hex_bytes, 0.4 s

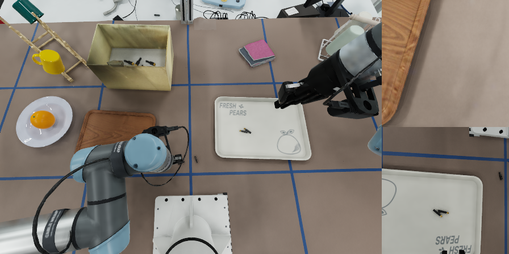R 261 418 200, -26 97 -1, -97 -26 -1, 17. L -93 631 50, 0 100 0, 98 0 20, 5. Camera 648, 0 95 30, 100 0 0

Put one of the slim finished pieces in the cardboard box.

800800800800800800CD1817803767800800800FEA
